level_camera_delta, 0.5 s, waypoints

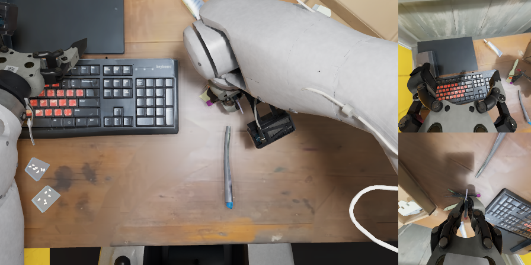R 58 773 77, 11 97 -21, -88 0 -47, 7. L -245 651 162, 15 61 78, 99 -3 -17, 121. Camera 858, -1 100 1, 100 1 0

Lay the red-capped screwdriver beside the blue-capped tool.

R514460479511568502493
